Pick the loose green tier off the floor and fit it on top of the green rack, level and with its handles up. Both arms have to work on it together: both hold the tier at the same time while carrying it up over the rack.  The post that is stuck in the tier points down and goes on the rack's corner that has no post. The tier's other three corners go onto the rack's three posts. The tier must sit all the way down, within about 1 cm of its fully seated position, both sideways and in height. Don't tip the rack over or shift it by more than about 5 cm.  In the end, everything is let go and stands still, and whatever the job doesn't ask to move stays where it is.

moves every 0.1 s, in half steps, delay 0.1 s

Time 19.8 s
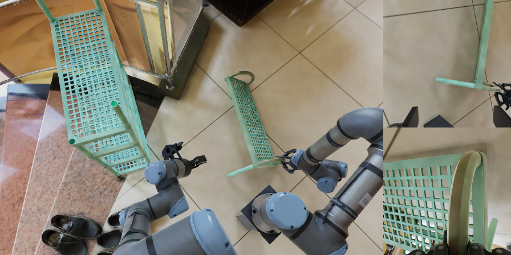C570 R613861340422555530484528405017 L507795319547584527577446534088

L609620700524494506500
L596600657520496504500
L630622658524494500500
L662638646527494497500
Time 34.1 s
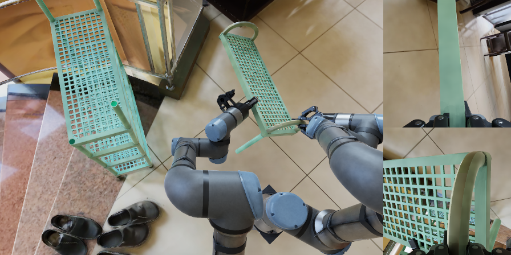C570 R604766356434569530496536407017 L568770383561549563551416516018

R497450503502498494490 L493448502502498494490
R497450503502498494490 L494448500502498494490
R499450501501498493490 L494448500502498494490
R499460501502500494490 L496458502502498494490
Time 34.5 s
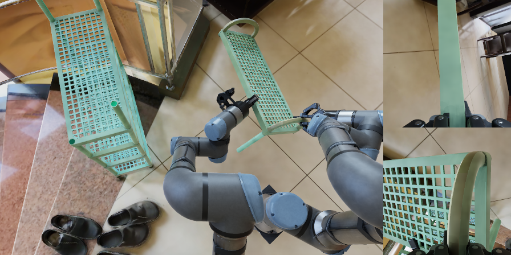C570 R603759356435570530498537407017 L568765383562547564549414516018

R499460501502500494490 L496458502502498494490
R499460501502500494490 L494456500502498494490
R499456501502498494490 L494454500502498494490
R499452501502498494490 L494450500502498494490
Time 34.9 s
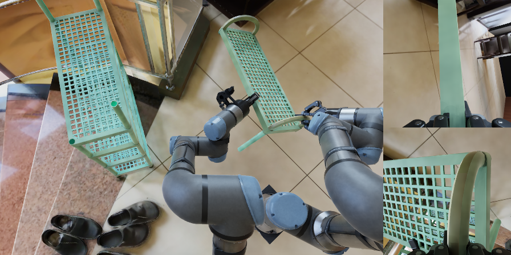C570 R603754356437571530498538407017 L568760383562545564547413515018

R499450501502498494490 L494448500504498493490
R499450501504498493490 L494448500504498493490
R499450501504498493490 L493448499504498493490
R497450500504498493490 L493448499504498493490
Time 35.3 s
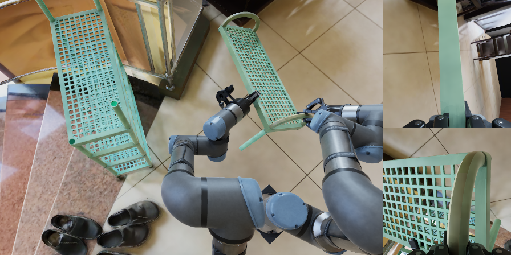C570 R603749356438572530500538408017 L567756383563543565545412515018

R499462501502498494490 L493458499
R499460501502498494490 L493458499
R499460501502498494490 L493458499502498494490
R497456500502498494490 L493454499502498494490
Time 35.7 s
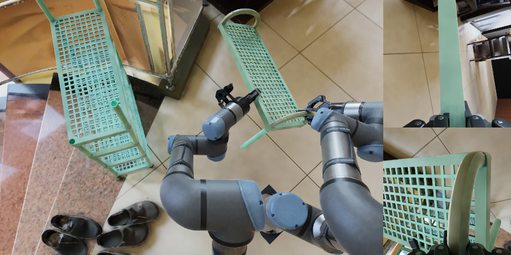C570 R603744356439573530501539408017 L567751383563541566543411514018

R497452500501498493490 L493452499502498494490
R497450500501498493490 L493450499502498494490
R497450500502498491490 L493448499504498493490
R497450500504498493490 L493448499504498493490
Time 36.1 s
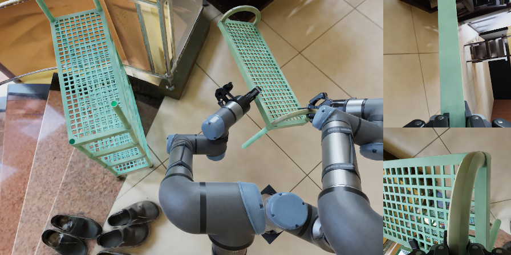C570 R602738356441575530503540408017 L566746383564539566540410514018

R497450500504498493490 L491448498504498493490
R497462500502498494490 L493458499502498494490
R497460500502498494490 L493458499502498494490
R497460500502498494490 L493458499502498494490
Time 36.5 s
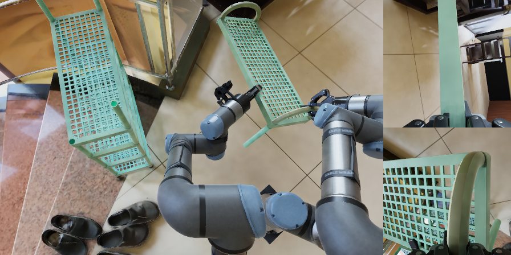C570 R602733356443576531505540409017 L566741382564537567538408514018

R496456499502498494490 L491454498502498494490
R496454499504498493490 L491452498504498493490
R494452498504498493490 L490450496504498493490
R496450499504498493490 L490450496504498493490
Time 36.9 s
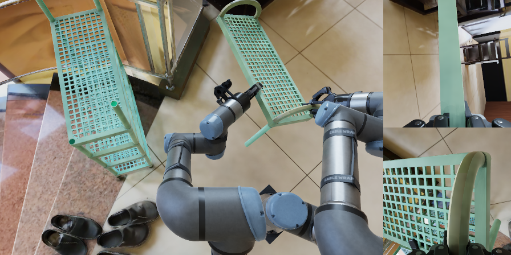C570 R601729356444577531506541409017 L565738382565535568536408513018

R496450499504498493490 L491448495504498493490
R496450499502498491490 L493448496504498493490
R496450499502498491490 L491448495504498493490
R494448498502498491490 L490450496504498493490
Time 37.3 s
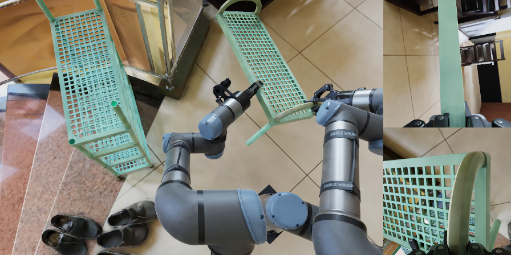C570 R600722355447578531509542410017 L565732382565532569533406512018

R494450498504498493490 L490450496504498493490
R494450498504498493490 L490450496504498493490
R493450496504498493490 L490450496504498493490
R493450496504498493490 L488450495504498493490
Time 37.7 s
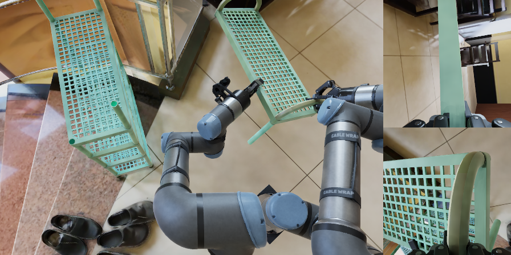C570 R600717355448580532510542410017 L564727381566529570530405511018

R493448496504498493490 L488450495504498493490
R493448496504498493490 L488450495504498493490
R496460499502498494490 L490460496502498494490
R494460498502498494490 L490460496502498494490
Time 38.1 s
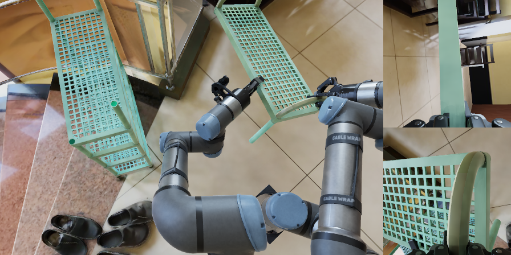C570 R599711355450581532512543411017 L563722381566527570527404510018

R494460498502498494490 L490460496502498494490
R493456496502498494490 L488456495502498494490
R493454496504498493490 L488454495502498494490
R490452496502498491490 L487452494502498494490
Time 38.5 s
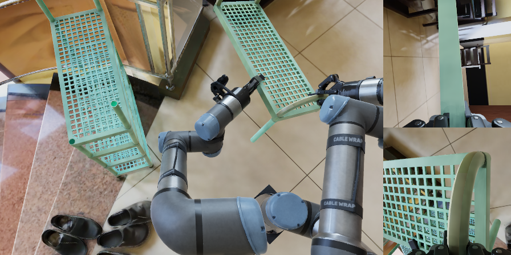C570 R598706354452581533514544411017 L562718380566524571525404510018

R490452496502498491490 L487452494504498493490
R490450496502498491490 L487452494504498493490
R490450496504498493490 L487452494504498493490
R494462498502498494490 L488460495502498494490
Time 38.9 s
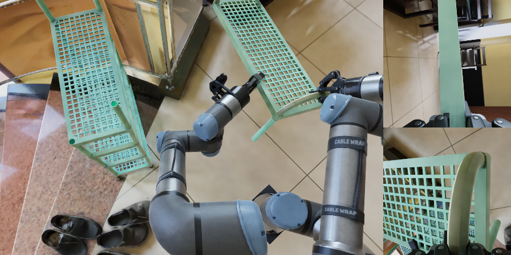C570 R596701354454583533516544412017 L561713379566522572523403509018

R493462496502498494490 L488460495502498494490
R493462496502498494490 L488460495502498494490
R490458496502498494490 L486458495502498494490
R488454495504498493490 L484454494504498493490
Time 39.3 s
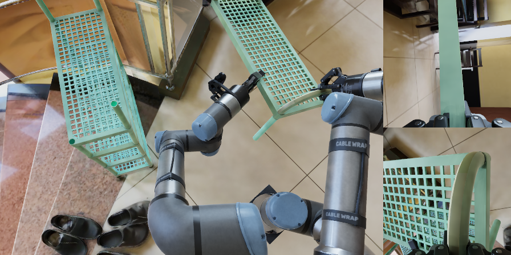C570 R595696353456583533518544412017 L560709379566520572520402509018

R488452495504498493490 L484454494504498493490
R488452495504498493490 L483452493504498493490
R488452495504498493490 L483452493504498493490
R488452495504498493490 L483452493504496493490
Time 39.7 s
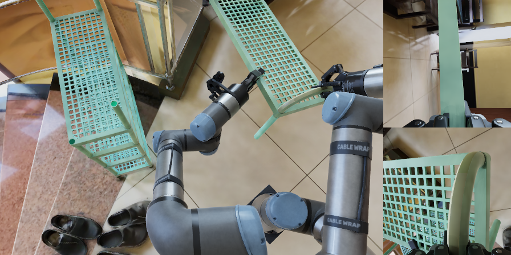C570 R594690353458584534520545413017 L559704378566517573517402507018

R487452494504498493490 L483452493504496493490
R486452495504500493490 L483452493502496494490
R484452494504500493490 L480454493502498494490
R484452494504498493490 L480454493502498494490
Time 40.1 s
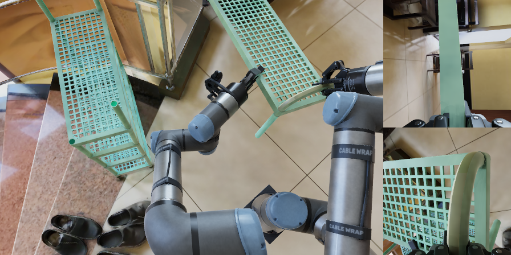C570 R592685352460585535521545413017 L557699377566515574515401507018

R483452493504498493490 L480454493502498494490
R484452494504498493490 L480454493504498493490
R483452493504498493490 L480454493504498493490
R483452493504498493490 L480454493504498493490
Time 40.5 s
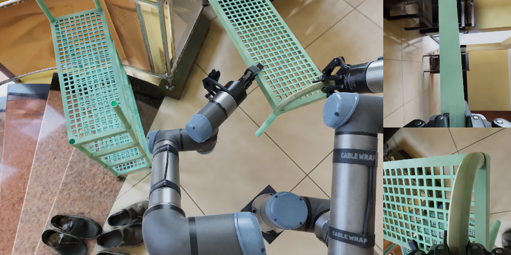C570 R590680351462585535523546414017 L555695376566512574512401506018

R488462495 L484464494502498494490
R486464495 L483464493
R486462495501498496490 L481464494503498497490
R481460494502498494490 L478460491502498494490
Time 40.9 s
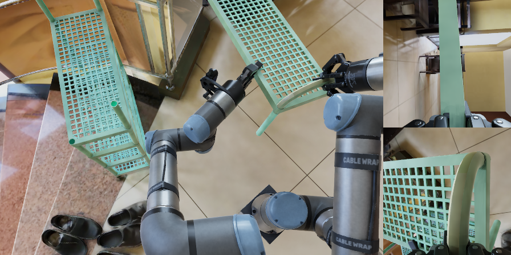C570 R588674351464586536525546415017 L553690376565510575509401505018

R480458493502498494490 L477458493502498494490
R480456493502498494490 L475458492502498494490
R478456491502498494490 L475456492502498494490
R478456491502498494490 L475456492502498494490
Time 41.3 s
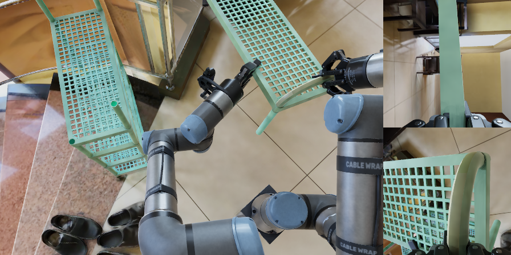C570 R586670350465586536526546415017 L551686375565508575508400504018

R478454491502500494490 L475456492502498494490
R484466494 L480464493
R481466494502500494490 L478464494
R481466494 L477464493503498497490
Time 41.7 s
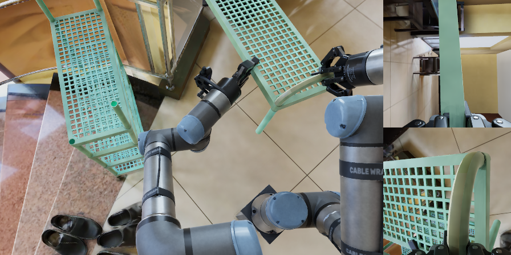C570 R583665349467587537527546416017 L549682374565506576505400503018

R478462494 L474462493
R475460492504498496490 L473460492503498497490
R474458493 L471458490
R473458492 L470458492504498496490
